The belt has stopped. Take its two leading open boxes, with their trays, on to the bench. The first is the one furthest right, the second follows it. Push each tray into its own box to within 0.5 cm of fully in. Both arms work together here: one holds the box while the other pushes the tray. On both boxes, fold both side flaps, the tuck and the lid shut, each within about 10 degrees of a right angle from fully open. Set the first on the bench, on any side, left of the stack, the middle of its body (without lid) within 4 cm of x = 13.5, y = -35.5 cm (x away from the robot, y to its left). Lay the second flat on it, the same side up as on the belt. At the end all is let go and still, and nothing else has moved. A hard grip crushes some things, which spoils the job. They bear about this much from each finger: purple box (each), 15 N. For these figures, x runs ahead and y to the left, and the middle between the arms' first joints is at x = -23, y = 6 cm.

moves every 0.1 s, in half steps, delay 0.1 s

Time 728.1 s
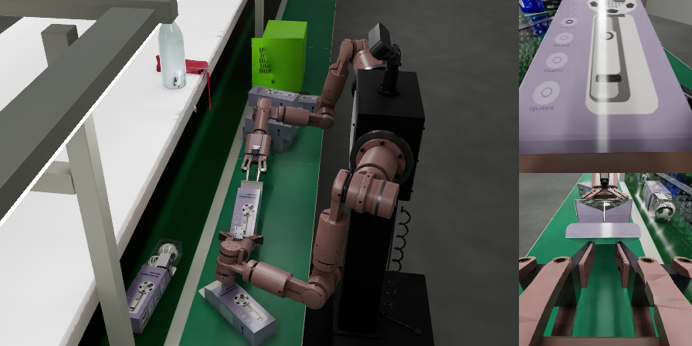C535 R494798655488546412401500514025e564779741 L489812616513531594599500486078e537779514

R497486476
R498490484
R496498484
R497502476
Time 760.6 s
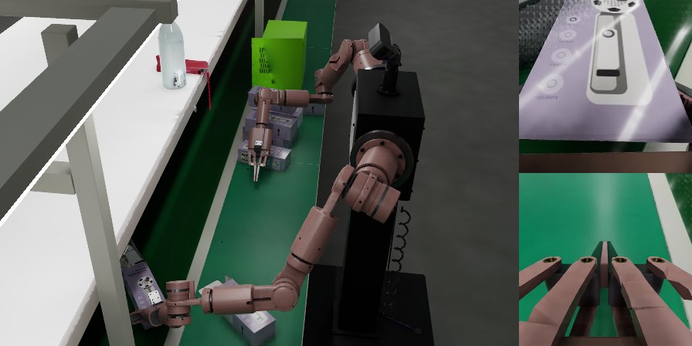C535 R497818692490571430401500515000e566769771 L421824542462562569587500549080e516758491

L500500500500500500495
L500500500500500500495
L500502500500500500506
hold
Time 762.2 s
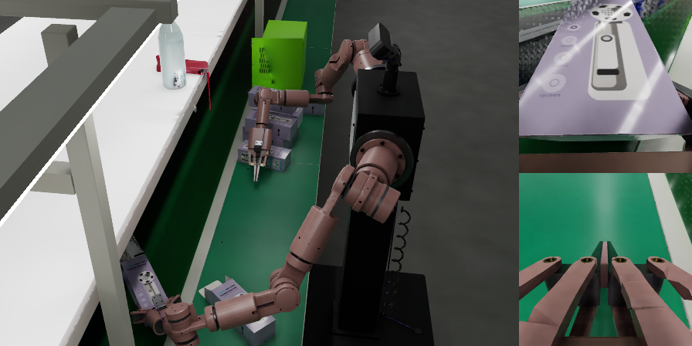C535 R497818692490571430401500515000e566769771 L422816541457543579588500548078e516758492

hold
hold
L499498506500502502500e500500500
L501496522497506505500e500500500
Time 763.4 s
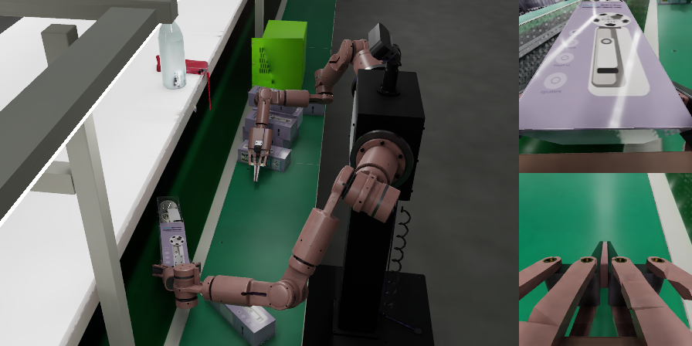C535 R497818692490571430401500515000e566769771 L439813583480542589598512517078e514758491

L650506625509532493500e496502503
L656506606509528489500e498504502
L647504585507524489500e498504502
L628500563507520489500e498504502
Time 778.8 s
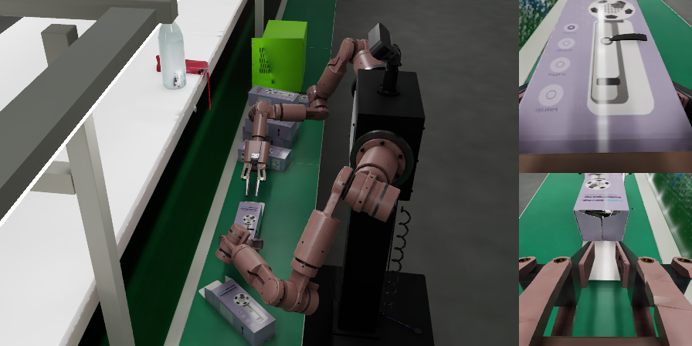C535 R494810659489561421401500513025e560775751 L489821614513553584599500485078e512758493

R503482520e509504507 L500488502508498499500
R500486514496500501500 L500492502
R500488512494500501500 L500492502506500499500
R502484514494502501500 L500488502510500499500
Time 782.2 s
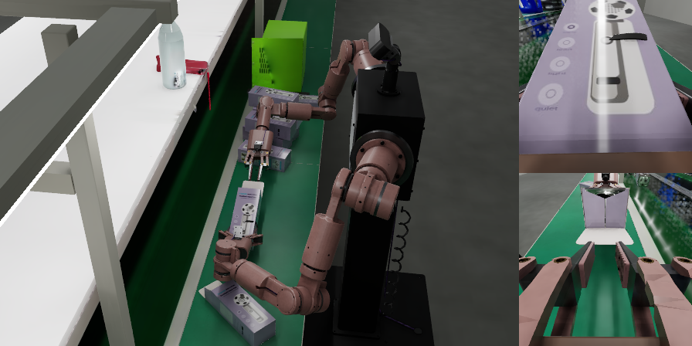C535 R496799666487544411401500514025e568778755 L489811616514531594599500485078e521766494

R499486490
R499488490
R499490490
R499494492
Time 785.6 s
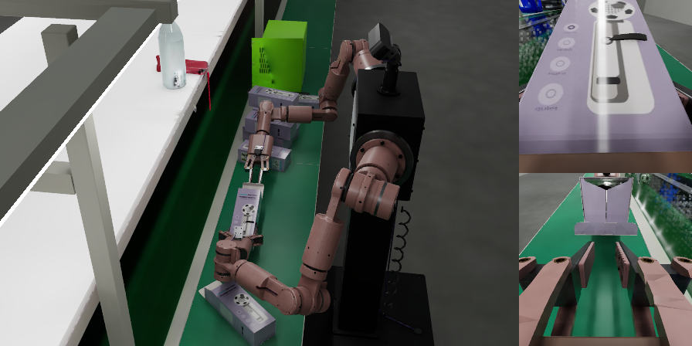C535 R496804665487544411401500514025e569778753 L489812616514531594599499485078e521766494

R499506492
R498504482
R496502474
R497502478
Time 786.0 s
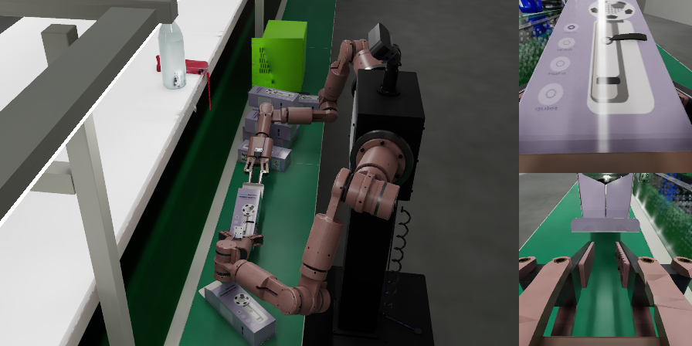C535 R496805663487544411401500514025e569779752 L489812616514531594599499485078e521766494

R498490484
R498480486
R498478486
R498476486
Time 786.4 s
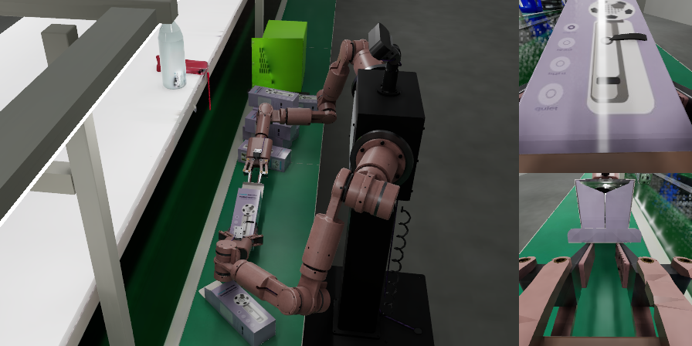C535 R495802659487544411401500515025e567779750 L489812616514531594599499485078e521766494

R498478486
R498484482e493502481
R497486478
R494486475
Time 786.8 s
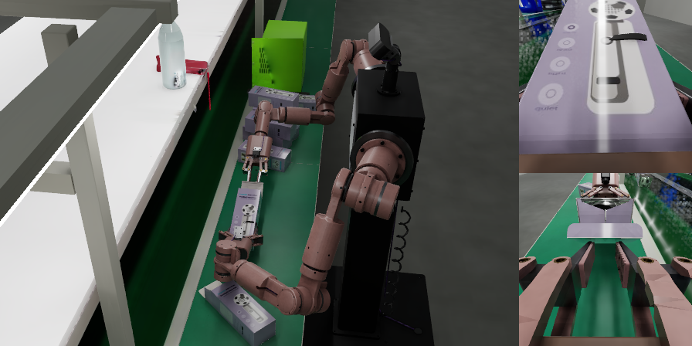C535 R495799656487544411401500515025e565779748 L489812616514531594599499485078e521766494

R496488474
R498492484
R498498484
R497502476
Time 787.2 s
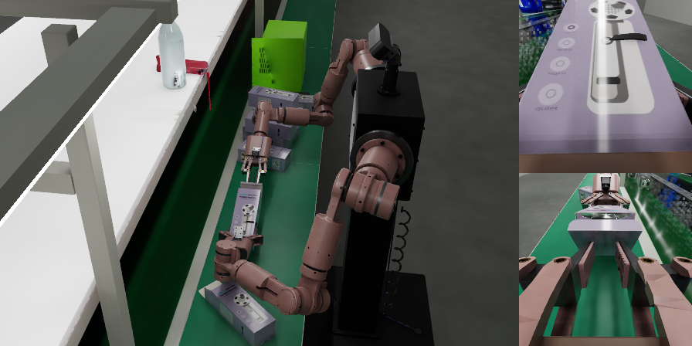C535 R494797651487544411401500514025e564778745 L489812616514531594599499485078e521766494

R496502472
R498500482
R501500490
R499502492
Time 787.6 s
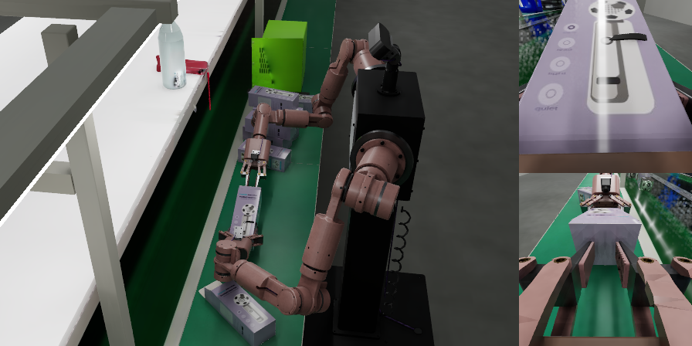C535 R494797647487544411401499514025e563778742 L489812616514531594599499485078e521766494

R499502492
R499502490
R499502494
hold
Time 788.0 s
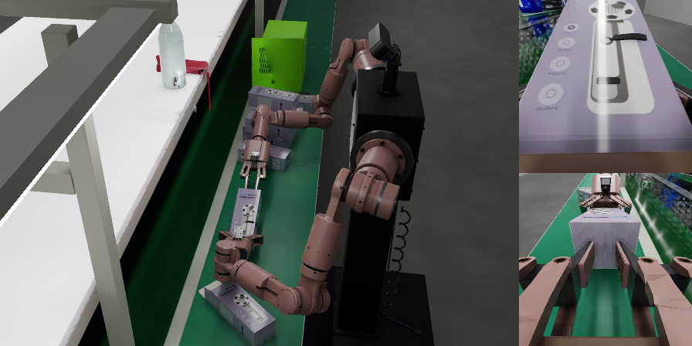C535 R493797645487544411401500514025e562778741 L489812616514531594599499485078e521766494

R501492510
R503486520
R503484522
R502488516
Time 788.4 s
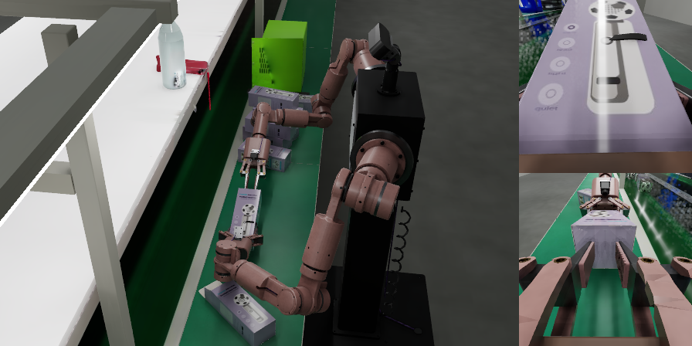C535 R493795647487544411401499514025e562778742 L489812616514531594599499485078e521766494

R501502504512502500509 L500512498490500501500
R499512494524502501509 L499526496480500503500
R499508494519500503506 L501520496484502504500
R499506494519502503511 L501520496484502504500
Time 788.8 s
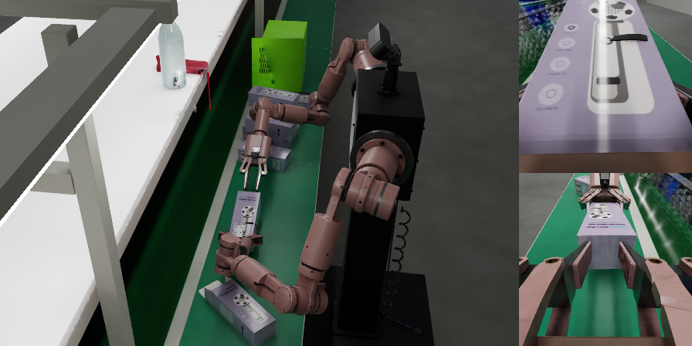C535 R493796648486553416401498516032e559777743 L488814616513539591599500486078e518763493

R499512492527502502510 L499526496480500503500
R499506494519500503506 L500520498484500502500
R499504494518500501511 L500520498484502504500
R499510494524502501511 L499526496480502505500
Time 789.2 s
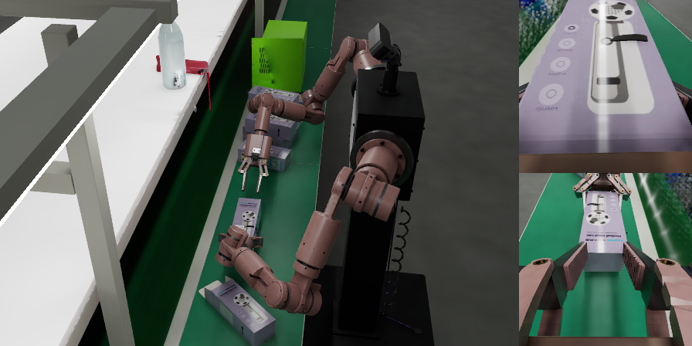C535 R494798647484566426401494516044e554774741 L489819615513550585599499486078e513759492

R499504492519500503507e480490470 L499518496484500502500
R501508492521500503511e477486463 L502512498494500501500
R501512490529502502510 L500512500
R498510488531502504516 L500506500500500500514
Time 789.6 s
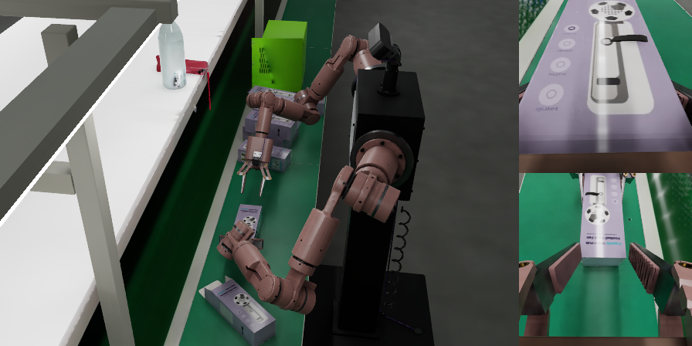C535 R494801646482578440402490516058e548770734 L489823614512558581599500485078e509756493

R498510488531502504511
R500510488531500502516
R500510488531500502511
R501504490516500502507 L499490494
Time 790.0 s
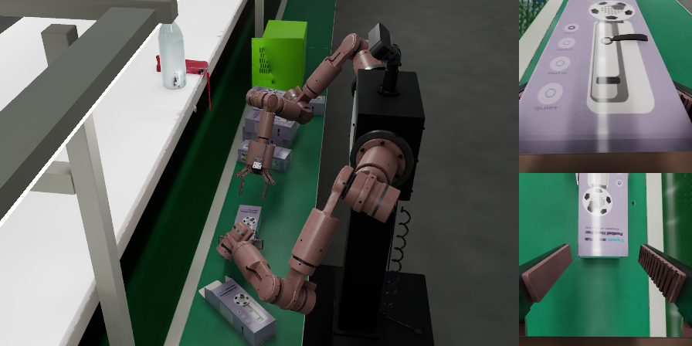C535 R494804644480590461402485515077e541764724 L488823614512558581599500485080e510755493

R501496494 L499478490
L498476488
L498476488
L496476488
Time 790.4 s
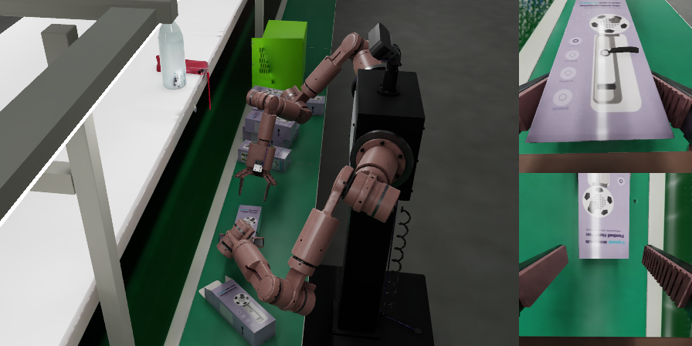C535 R494804643480591465402484513080e539761720 L489819613513557581599499485080e509753491

L496476488
R498504488 L499478490
R497506478 L499480490
R496504474 L497482490
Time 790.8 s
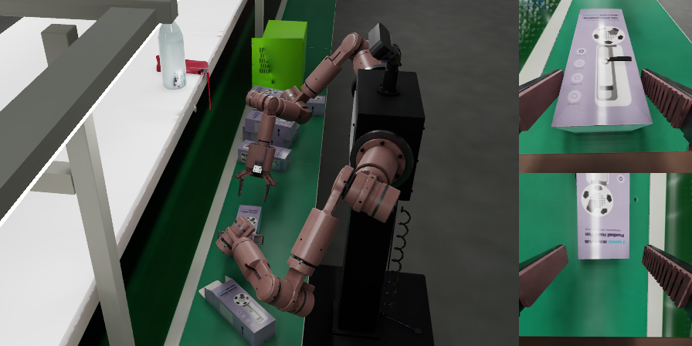C535 R494805642480592465402484514080e539761719 L489814611513558581599499485080e509750488

R497504476 L497484492
R499504480 L499486492
R498504482 L499488492
R498502486 L499490494
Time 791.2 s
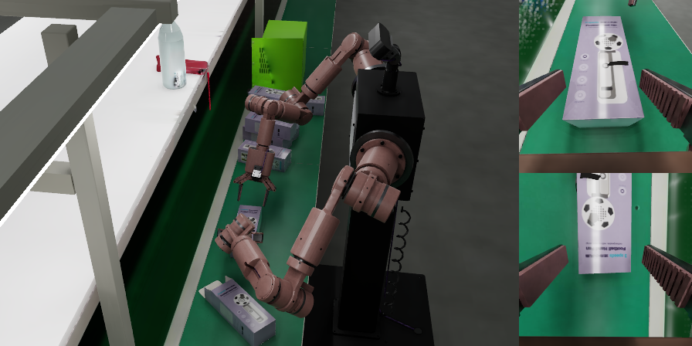C535 R493806637480592465402484514080e539760715 L488810609513558581599499485080e508748486

R500502488 L499490496
R498504486 L499490496
R498502488 L497492496
R499502490 L497492496
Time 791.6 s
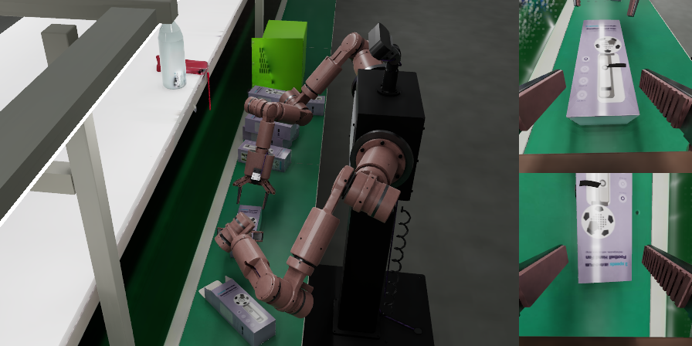C535 R493807634480592465402484514080e539759713 L488809608513558581599499485080e508747485

R499502490 L499492496
R501502490 L499494496
R499502490 L499494496
R499500492 L499494496
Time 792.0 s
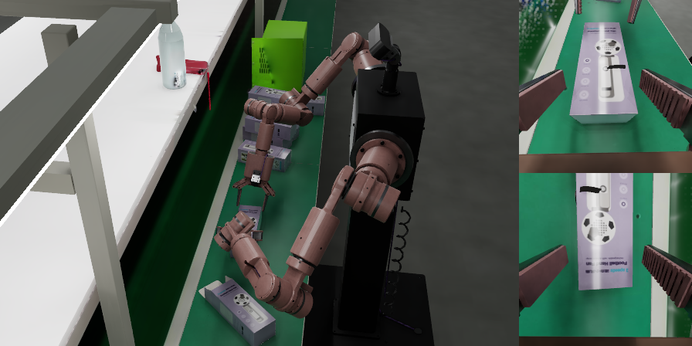C535 R493807632480592465402485514080e540758711 L488807607513558581599499485080e508746484

R499500494 L500496498
R499502494 L500496498
R499502494 L500496498
R499500494 L500496498
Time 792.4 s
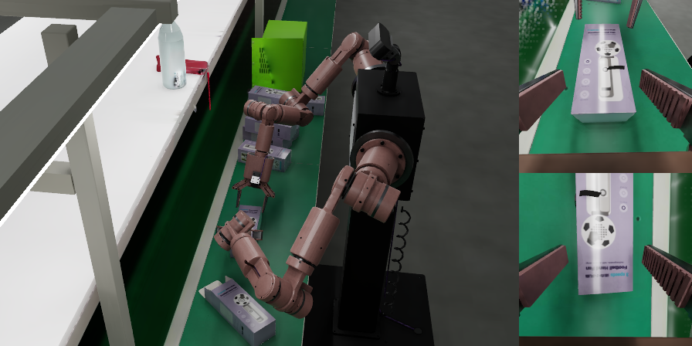C535 R492808631480592465402485514080e540758710 L488806607513558581599499485080e508745483

R499500496
R499500496 L500498498
R499500496 L500496498
R499500496 L500496498
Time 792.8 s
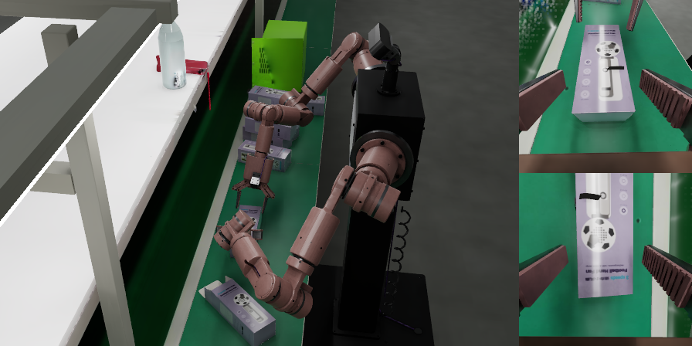C535 R492808630480592465402485514080e540758709 L488805606513558581599499485080e508744483

R499502494 L500496498
R499502494 L500496498
R499500496 L498498498
R501500496 L498496498
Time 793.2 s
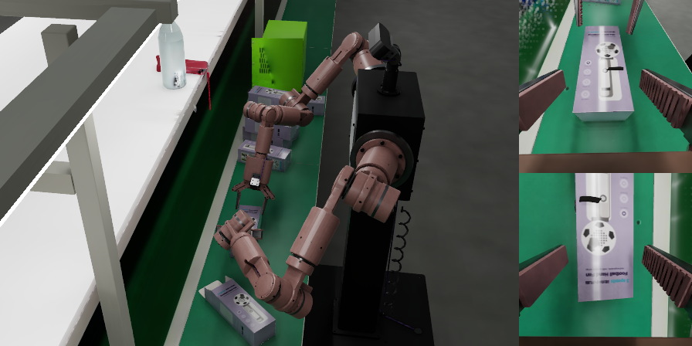C535 R492808629480592465402485514080e540757708 L488805606513558581599499485080e508744482

R499500496 L500496498
hold
hold
hold
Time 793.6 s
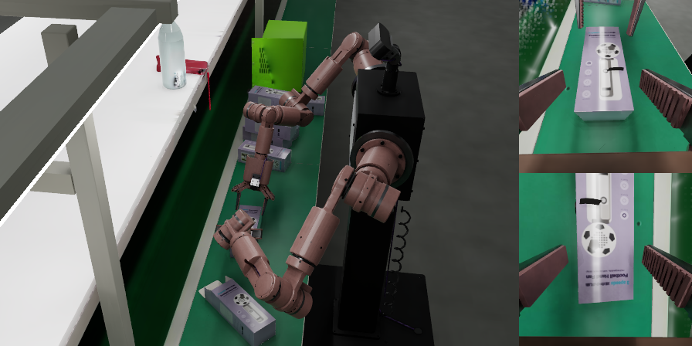C535 R492808628480592465402485514080e540757708 L488804606512558581599499485080e508743482

hold
R499512494 L499496492
R498522488 L498492484
R500524488500498500500 L496492482
R501520490 L498496484
R497510496 L497494480
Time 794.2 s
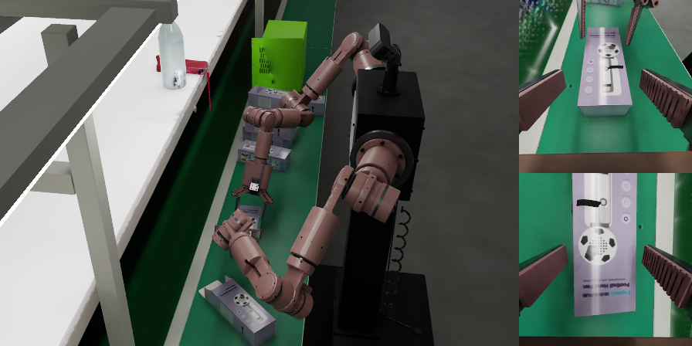C535 R491811626480591465402484513080e540757707 L487802603512558581599499485080e508742480

R494502501 L497490476
R492500501 L497490478
R492502501 L498488486
R492502501 L499484492
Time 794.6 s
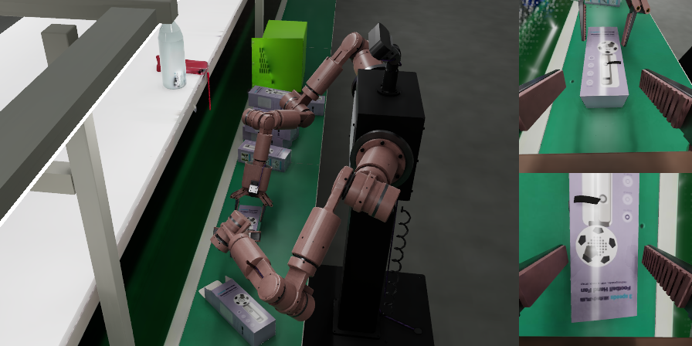C535 R490813626480592465402484513080e541757706 L486800598512558581599499485080e510739477

R494512497 L497480494
R497522492 L497482494
R501514494 L499490496
R503512495499498490500 L499488496
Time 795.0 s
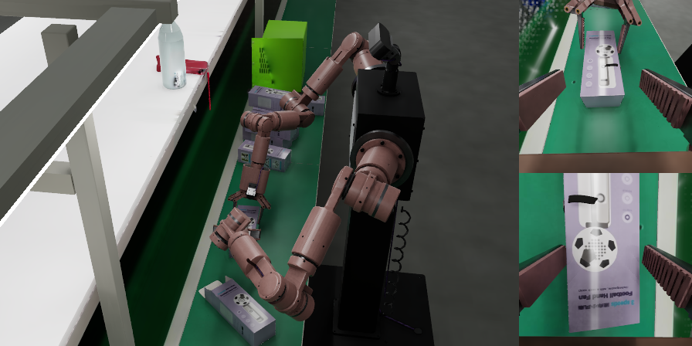C535 R489815625480591465402484513080e540757706 L486797597512558581599499485080e510737476

R501518496498500482500 L499482494
R500510498499502490500 L499488496
R501508496498500488500
R501514496498500482500
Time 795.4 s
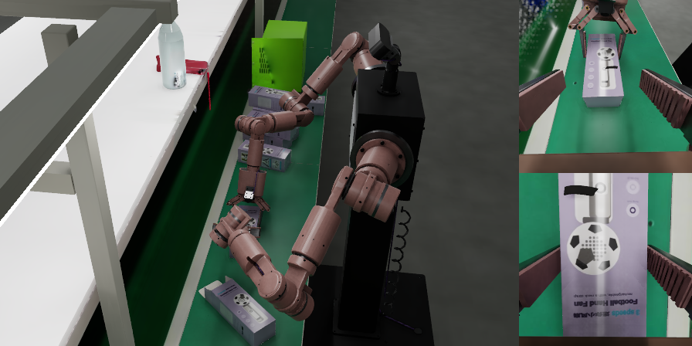C535 R490819624489593464401493513080e539754704 L486795596512558581599499485080e510735475

R500506498499500490500
R502500500500500498495
R502502500500500500495
R500502500500500500492
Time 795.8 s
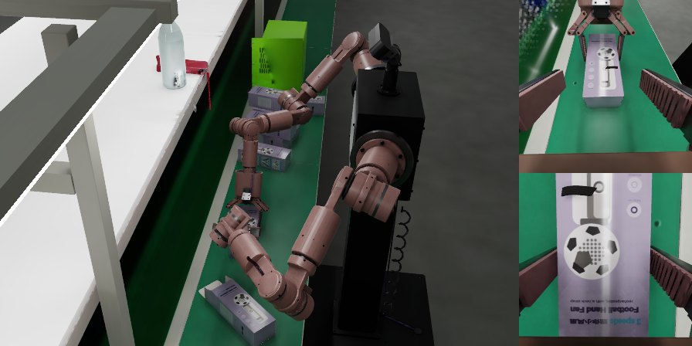C535 R490820624495593463401499513079e538752702 L486795596512558581599499485080e510735475

R500500500500500500494
R500500500500500500495
R500500500502500500495
R500500500500500500506
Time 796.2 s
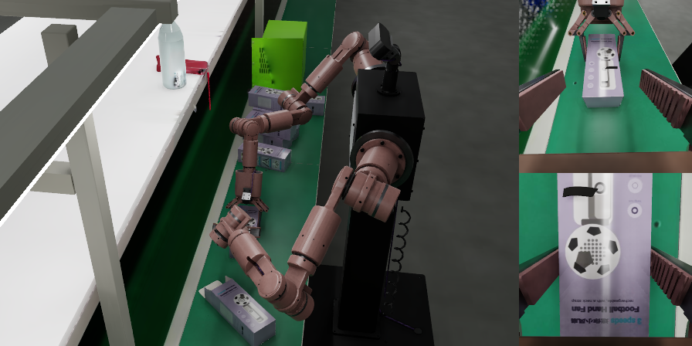C535 R490820624495593463401499513078e538752702 L486795596512558581599499485080e510735475

hold
R500494500
R498488500
R500488500
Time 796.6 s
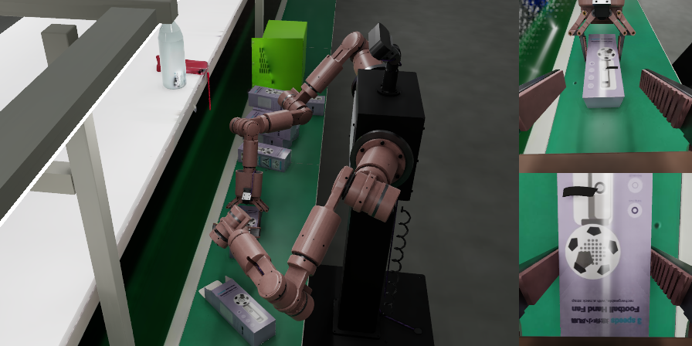C535 R490819623495593463401499512078e538751702 L486795596512558581599499485080e510735475

R500488500
R498490500
R500490500
R500492500
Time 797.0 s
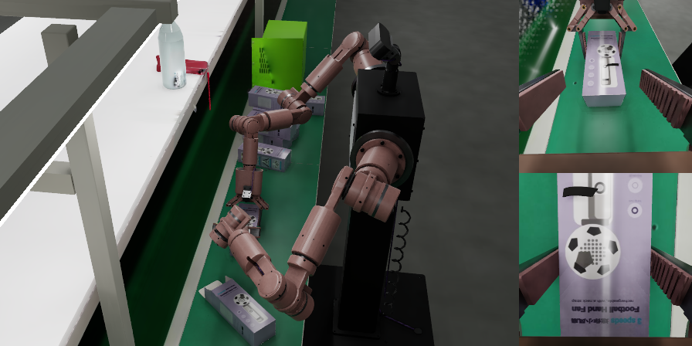C535 R490817623495593463401499512078e537751702 L486795596512558581599499485080e510735475

R498494500
R500494500
R500492500
R498494500
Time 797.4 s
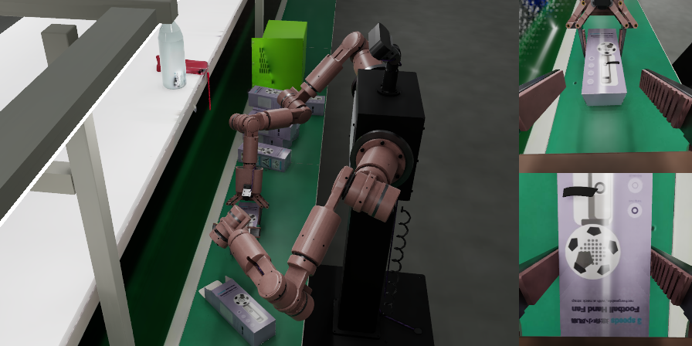C535 R490815623495593463401499512078e537751702 L486795596512558581599499485080e510735475

R498496500
R500496500
R500494500
R500494500
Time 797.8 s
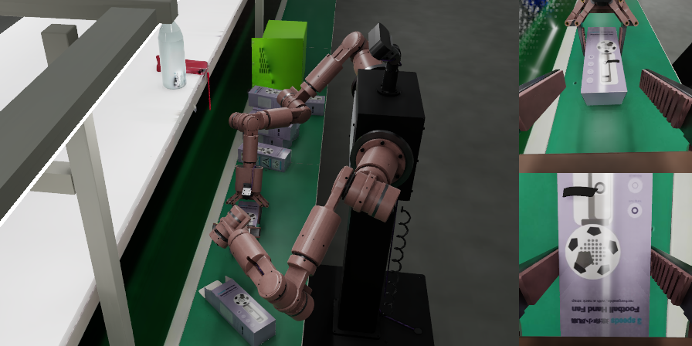C535 R490814623495593463401499512078e537750702 L486795596512558581599499485080e510735475

R500496500
R500496500
R498494500
R498494500
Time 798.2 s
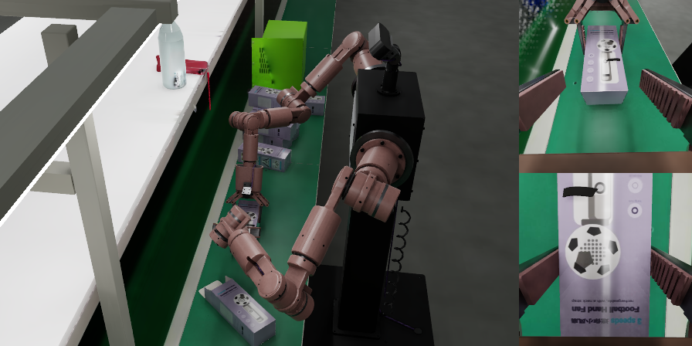C535 R490813623495593463401499512078e537750702 L486795596512558581599499485080e510735475

R500494500
hold
hold
hold
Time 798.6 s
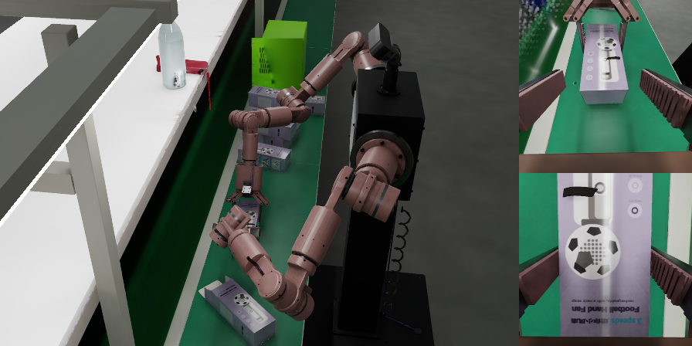C535 R490813623495593463401499512078e536750702 L486795596512558581599499485080e510735475

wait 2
R498498502500502498500e498498500
R495496511500508498500e499502504
R489494522499514496500e498508514
R486492532497520492500e495510523
R482490545497528490500e496516531
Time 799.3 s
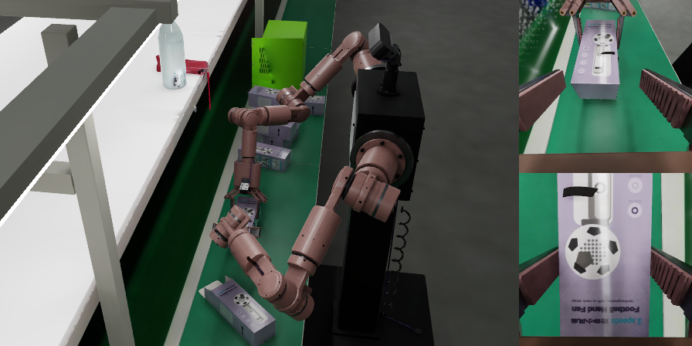C535 R488811627494592462402502520078e536750704 L486795596512558581599499485080e510735475

R479490555497534490500e497520537
R479488566497538490500e498522545
R480488577496540488500e499524551
R482486587496544488500e501524554
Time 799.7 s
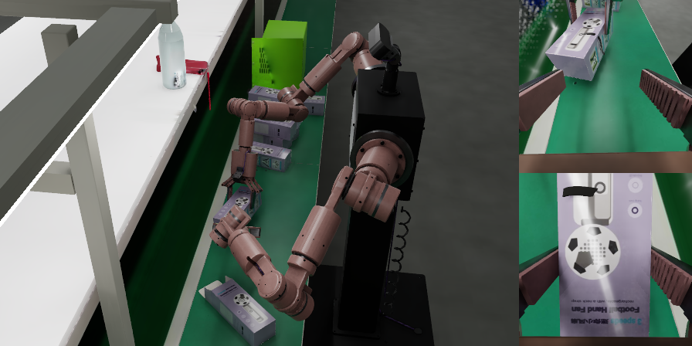C535 R484808639491592462412510546078e535755713 L486795596512558581599499485080e510735475

R485488597498548488500e504524560
R492488602501548490500e507524564
R499488609501548492500e511522565
R503490613501550492500e514522569
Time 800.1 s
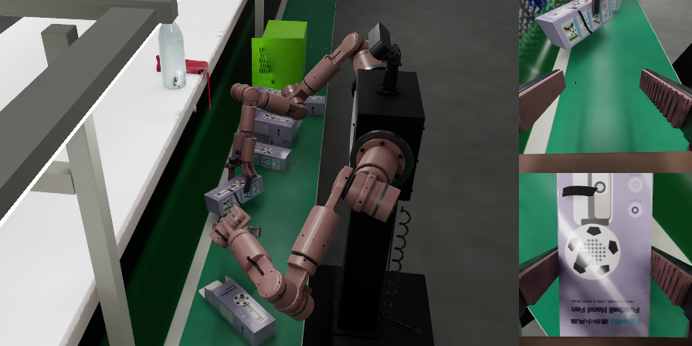C535 R482805660485592465436518574078e536760726 L486795596512558581599499485080e510735475

R512490615503550494500e516516570
R520490618505548495500e518514570
R526492617507548495500e520510568
R532494615510546497500e521508568
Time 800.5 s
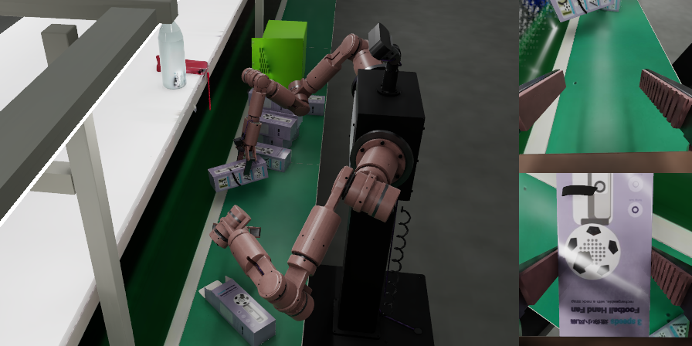C535 R485802686478594474470519593078e540764741 L486795596512558581599499485080e510735475

R537494610510544501500e523504567
R541494605510542503500e525502565
R542494601510540503500e524500559
R543494595513536504500e524496555
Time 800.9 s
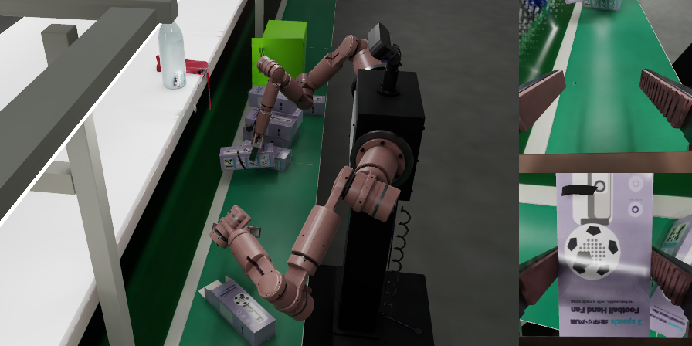C535 R495800712471595491507511599078e546765756 L486795596512558581599499485080e510735475

R542494587513532506500e521494552
R539494579511528507500e520494546
R536494568511524505500e517492538
R532496556509522505500e514492530
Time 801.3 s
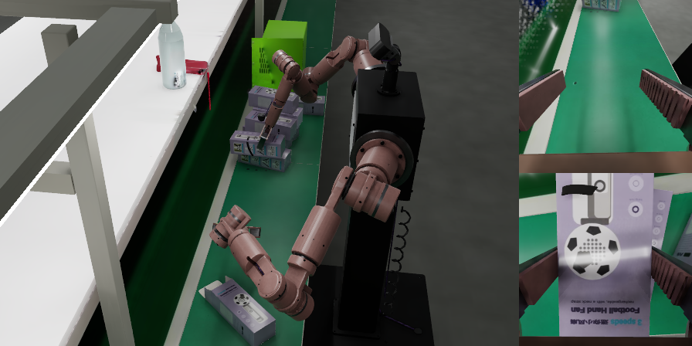C535 R503799727467594505527504596078e550764765 L486795596512558581599499485080e510735475

R524496545507516505500e514494526
R519496534506510503500e509494519
R511498519504506501500e503496510
R503500508e503500504
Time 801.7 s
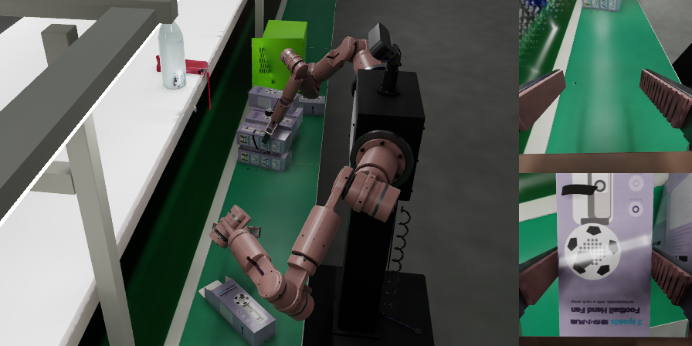C535 R508799736465593513537500593078e552762770 L486795596512558581599499485080e510735475

R500500502
hold
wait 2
R498510502
R500524500
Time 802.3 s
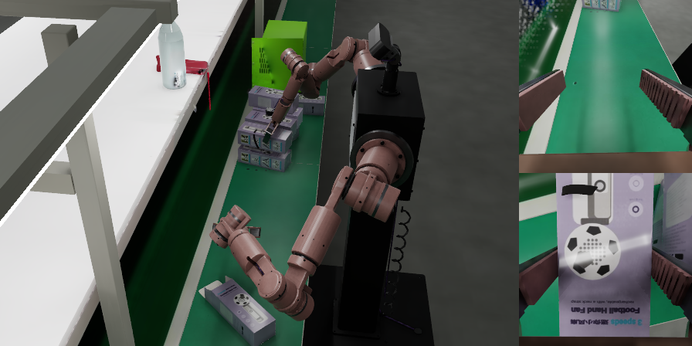C535 R509799736465593514538500592078e553762771 L486795596512558581599499485080e510735475

R502526500
R502516502e508486525
R502508502e500478528
R501506504
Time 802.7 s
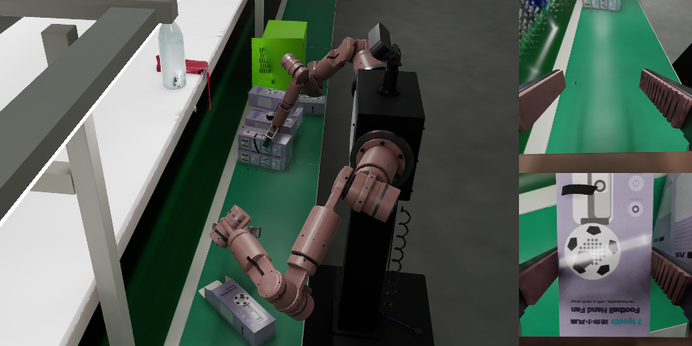C535 R509804736466593514538500593078e556762774 L486795596512558581599499485080e510735475

R498506502
R500504500498500500514
Re498486514
Re493486511
